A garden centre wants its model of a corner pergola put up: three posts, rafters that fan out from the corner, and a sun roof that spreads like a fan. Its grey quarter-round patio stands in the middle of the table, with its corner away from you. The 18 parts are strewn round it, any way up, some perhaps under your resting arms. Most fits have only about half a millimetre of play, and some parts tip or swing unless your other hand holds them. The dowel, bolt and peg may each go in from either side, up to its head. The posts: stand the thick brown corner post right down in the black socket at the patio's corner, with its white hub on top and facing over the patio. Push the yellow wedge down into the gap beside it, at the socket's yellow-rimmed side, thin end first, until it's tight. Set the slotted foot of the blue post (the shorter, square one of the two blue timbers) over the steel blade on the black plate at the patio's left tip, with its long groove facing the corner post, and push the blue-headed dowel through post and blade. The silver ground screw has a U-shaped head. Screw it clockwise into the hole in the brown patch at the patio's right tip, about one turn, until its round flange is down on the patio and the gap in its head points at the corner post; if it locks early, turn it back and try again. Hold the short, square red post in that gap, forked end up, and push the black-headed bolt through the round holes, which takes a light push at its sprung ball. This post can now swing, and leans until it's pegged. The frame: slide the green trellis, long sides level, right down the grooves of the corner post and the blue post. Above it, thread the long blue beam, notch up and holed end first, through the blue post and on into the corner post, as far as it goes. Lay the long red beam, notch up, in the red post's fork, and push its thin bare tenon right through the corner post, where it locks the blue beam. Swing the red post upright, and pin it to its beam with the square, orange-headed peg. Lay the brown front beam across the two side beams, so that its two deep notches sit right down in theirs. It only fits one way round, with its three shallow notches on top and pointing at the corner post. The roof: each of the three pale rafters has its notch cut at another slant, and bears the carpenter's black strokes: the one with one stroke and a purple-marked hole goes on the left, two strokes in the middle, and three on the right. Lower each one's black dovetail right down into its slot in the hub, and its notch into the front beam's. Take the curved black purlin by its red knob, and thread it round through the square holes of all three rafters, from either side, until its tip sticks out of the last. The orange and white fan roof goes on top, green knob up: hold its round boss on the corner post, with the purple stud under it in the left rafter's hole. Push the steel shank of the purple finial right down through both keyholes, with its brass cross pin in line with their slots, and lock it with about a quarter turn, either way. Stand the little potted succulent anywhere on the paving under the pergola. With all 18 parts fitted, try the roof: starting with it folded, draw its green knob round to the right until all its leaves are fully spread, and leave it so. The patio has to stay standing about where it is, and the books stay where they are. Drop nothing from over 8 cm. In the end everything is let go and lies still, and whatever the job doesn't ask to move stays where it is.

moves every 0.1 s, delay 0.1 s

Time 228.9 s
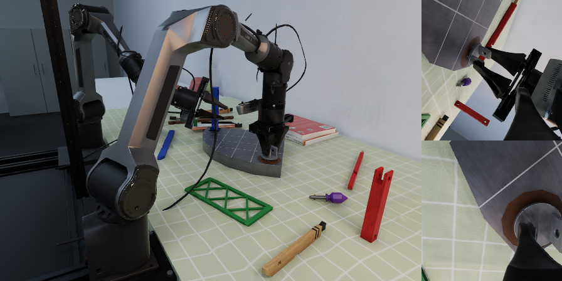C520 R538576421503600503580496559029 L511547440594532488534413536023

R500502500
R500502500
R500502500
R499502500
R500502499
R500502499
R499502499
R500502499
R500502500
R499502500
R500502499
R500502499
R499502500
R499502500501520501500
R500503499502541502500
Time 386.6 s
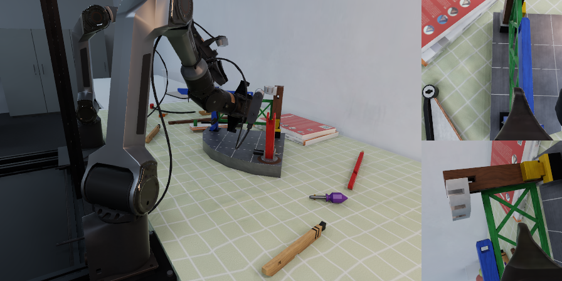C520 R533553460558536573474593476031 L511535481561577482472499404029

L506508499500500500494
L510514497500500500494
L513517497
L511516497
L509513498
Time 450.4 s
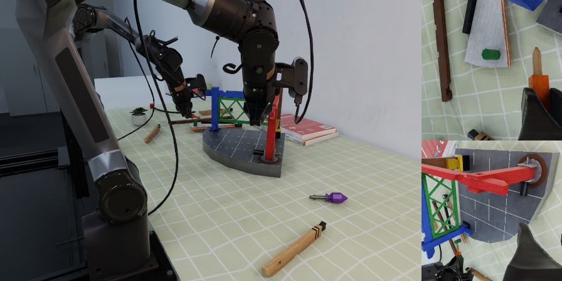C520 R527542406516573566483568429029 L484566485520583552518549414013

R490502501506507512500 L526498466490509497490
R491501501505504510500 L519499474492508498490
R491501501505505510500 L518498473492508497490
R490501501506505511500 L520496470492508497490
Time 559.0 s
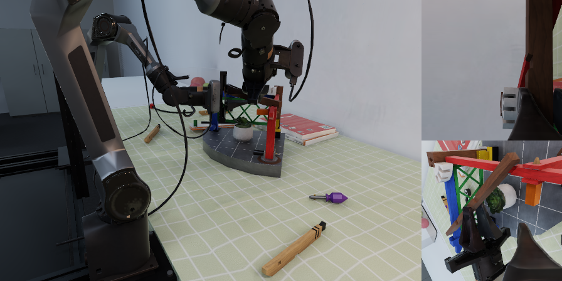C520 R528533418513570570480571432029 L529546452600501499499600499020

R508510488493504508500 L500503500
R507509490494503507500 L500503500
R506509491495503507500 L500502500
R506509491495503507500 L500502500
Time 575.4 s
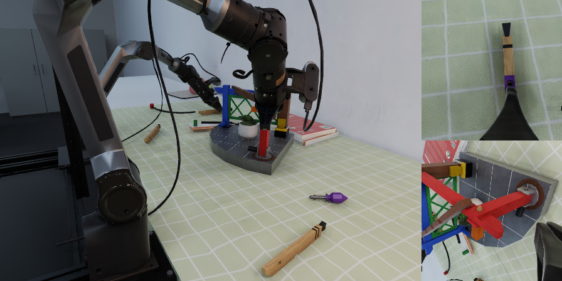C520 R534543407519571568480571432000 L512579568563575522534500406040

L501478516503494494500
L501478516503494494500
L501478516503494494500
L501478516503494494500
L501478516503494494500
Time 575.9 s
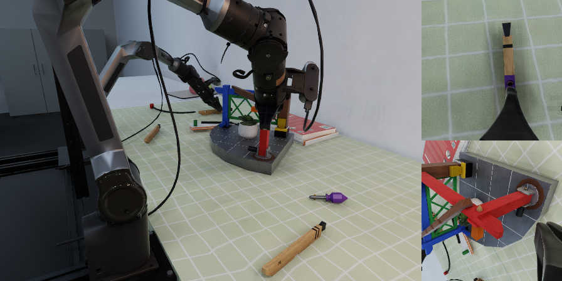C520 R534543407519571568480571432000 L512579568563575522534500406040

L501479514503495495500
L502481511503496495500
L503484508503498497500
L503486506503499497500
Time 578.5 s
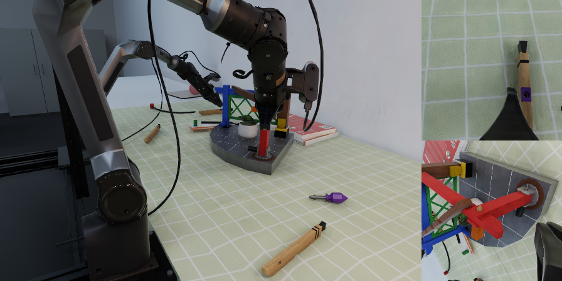C520 R534543407519571568480571432000 L513574572565572527538500408040

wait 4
L507507503500500499483
L512513505500500499483
L514516507499500499491
L510516504
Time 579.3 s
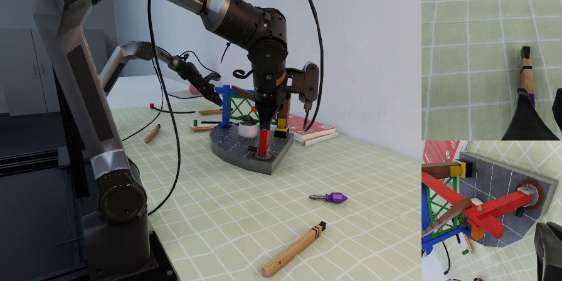C520 R534543407519571568480571432000 L514575574565571528538501408024

L509516502
L509515501
L509514502
L508515501
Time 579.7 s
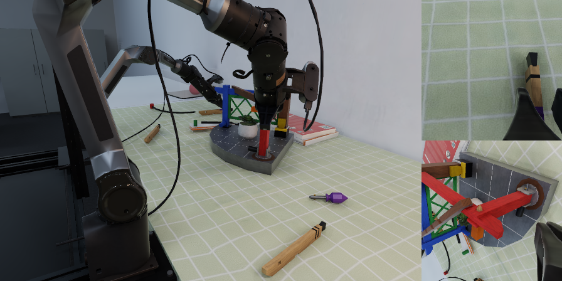C520 R534543407519571568480571432000 L516577575566570528539500408023

L506513500
L505512499
L506513499
L507514499
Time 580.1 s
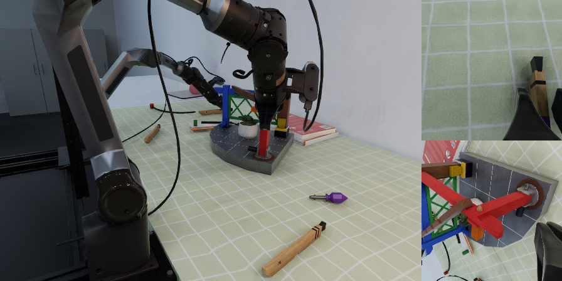C520 R534543407519571568480571432000 L518579577566570528539501408023

L506513498
L504511497
L502509496
L501508496
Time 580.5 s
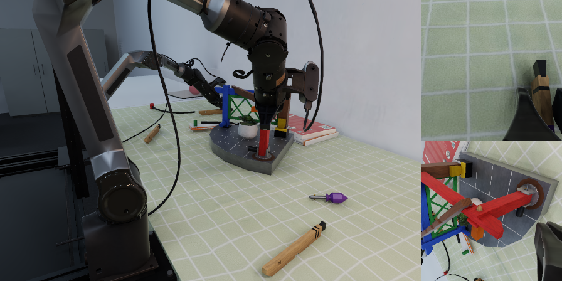C520 R534543407519571568480571432000 L520581577566570528539501408023

L501509496
L501509496
L501509496
L501509496
L501509496
L501507496
L501504497
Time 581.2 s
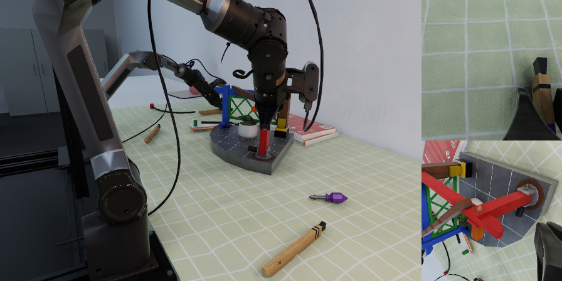C520 R534543407519571568480571432000 L520582577565571528539500408023

L501502498
hold
hold
hold
L501500500500500499476
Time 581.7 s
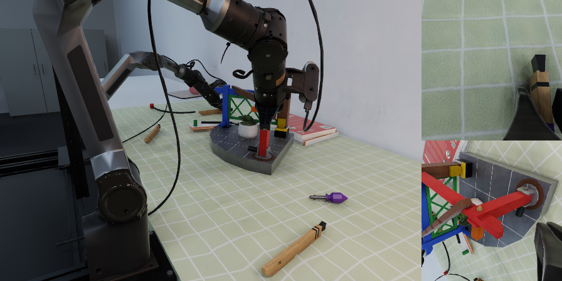C520 R534543407519571568480571432000 L520583576565571527538500408023

L501500500500500499476
L500500500500500499491
L500501500500500499492
L500501500500500500492
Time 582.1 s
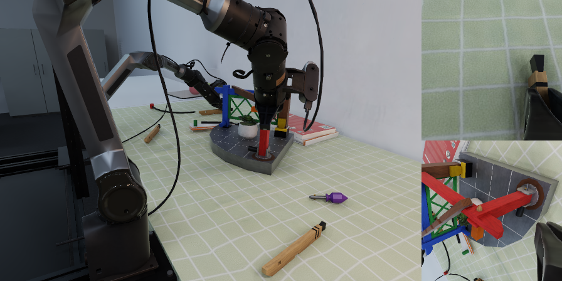C520 R534543407519571568480571432000 L520582576566571527539499408009

L499501501500500500492
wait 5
L499487500
L499472499
L507467488500502500492
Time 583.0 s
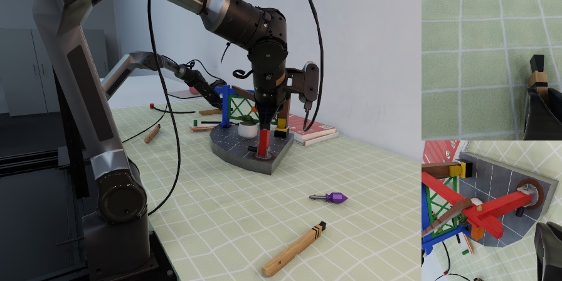C520 R534543407519571568480571432000 L520582576566571526538498408009

L515463478501503500492
L519465473502504499492
L522468466501505500492
L520471465501505500492
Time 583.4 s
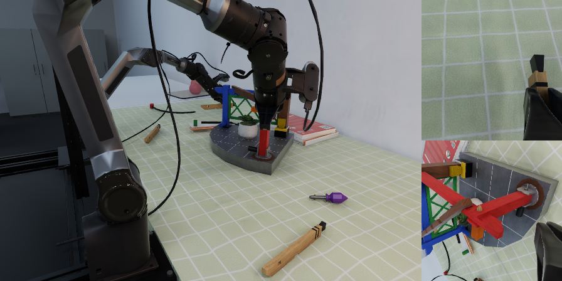C520 R534543407519571568480571432000 L524574570566571523535498406009

L518473465500504500492
L516473465500504500492
L515474463500504501492
L513475463500504501492
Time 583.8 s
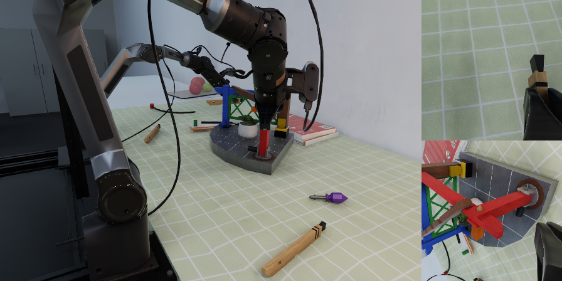C520 R534543407519571568480571432000 L531567558567572519530498404009

L512475462500504501492
L511475462500504501492
L510475463501504501492
L508475462501503501492
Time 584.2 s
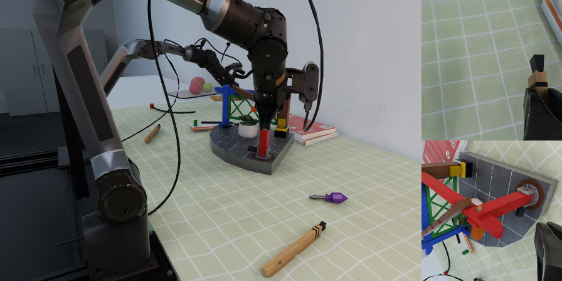C520 R534543407519571568480571432000 L535560545567573515524498403009

L507475461501503500492
L506475462500503500492
L505475462501503500492
L504475461501503501492
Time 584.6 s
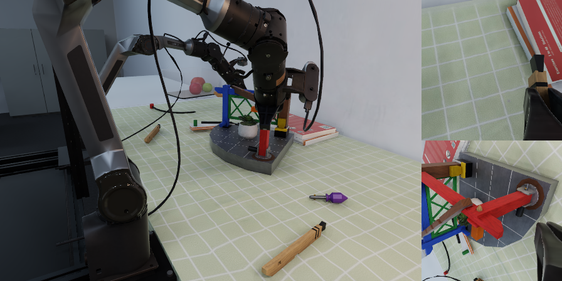C520 R534543407519571568480571432000 L538554532567573513520499402009

L503475461
L502475461501502500492
L501475461
L500476462501502500492
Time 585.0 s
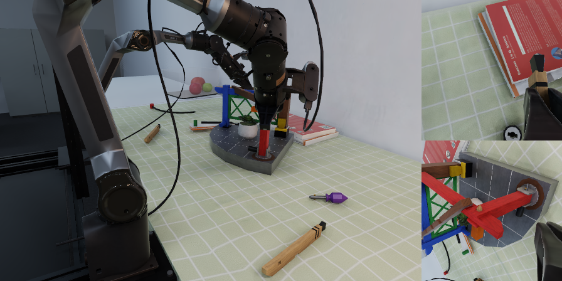C520 R534543407519571568480571432000 L540547519566574511516500401009

L500477461
L499478460501501500492
L499478461
L498479460501501499492
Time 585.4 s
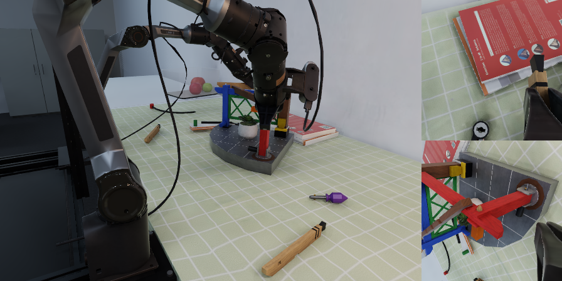C520 R534543407519571568480571432000 L541542505566574509513500401009

L498480460
L498480460
L498479448496499497492
L499477436493500496492
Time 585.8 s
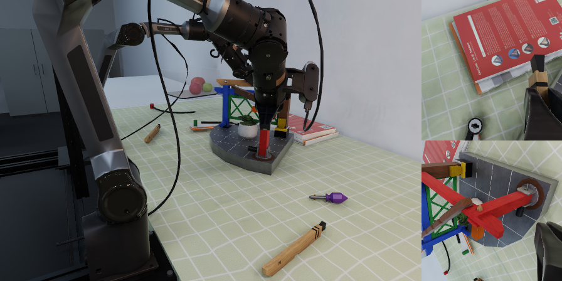C520 R534543407519571568480571432000 L540539500565575515512509401008

L499475426490500495492
L501479431487500495492
L497484457494500497492
L496487478498498498492
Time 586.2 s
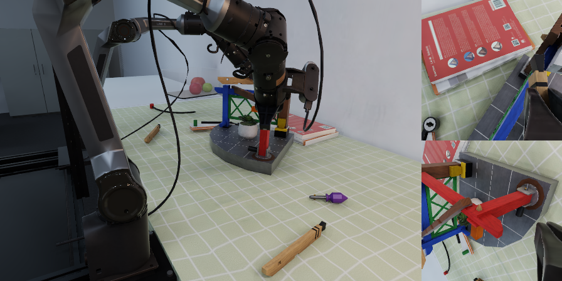C520 R534543407519571568480571432000 L541533479568573508509502400008

L495486481499497497492
L496485481500498497492
L496486483500499497492
L497488487
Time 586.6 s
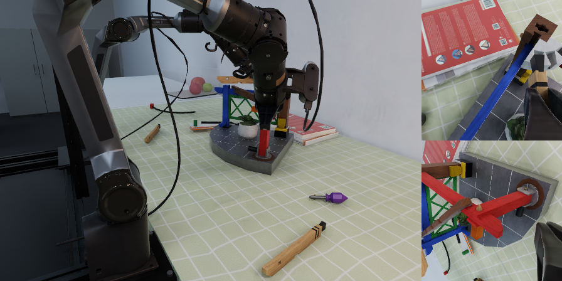C520 R534543407519571568480571432000 L540531472568573507511499401008

L497489494
L498492497
L498494498500499497492
L498497498500499497492
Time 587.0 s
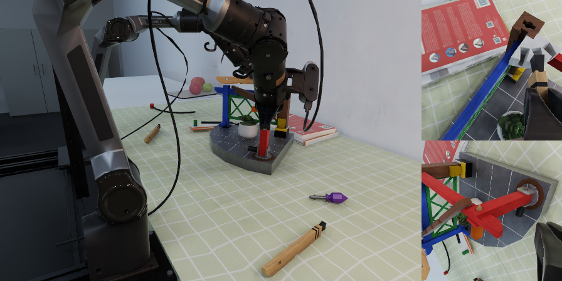C520 R534543407519571568480571432000 L540531469568573507511499401009

L499498497501500496492
L501498497501500496492
L501495498501500496492
L501492499500500496492
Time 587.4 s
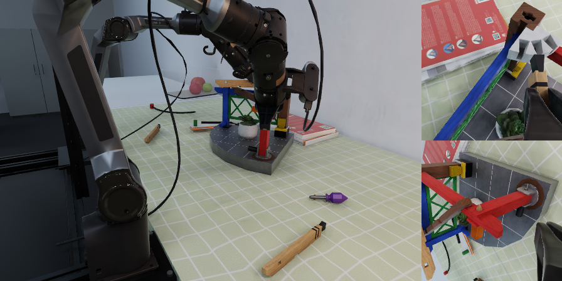C520 R534543407519571568480571432000 L539534468568573507512499401009

L501491500500500496492
L501490500500500496492
L500490501500499496492
L500490501500499496492
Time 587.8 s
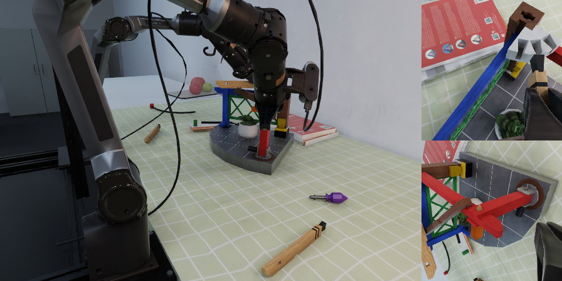C520 R534543407519571568480571432000 L539534468568573507512499401009

L500490500500500496492
L501490500501500497492
L501490501501500497492
L500490500501500497492
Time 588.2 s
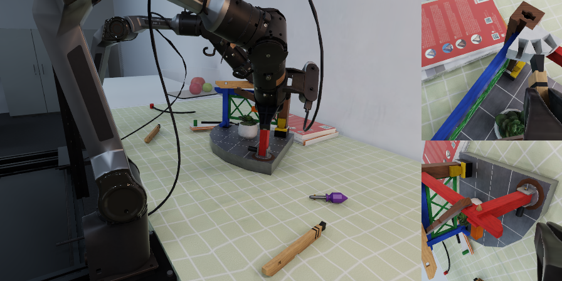C520 R534543407519571568480571432000 L539534468568573507512499401009

L501490501501500497492
L501490501501500497492
L501490501501500497492
L500490501501500497492
L500490501501500497492
L501491500501500497492
L501491500500500497492
L501491500500500497492
L501491500500500497492
L501491500500500497492
L501491500500500497492
L501491500500500497492
L501492500
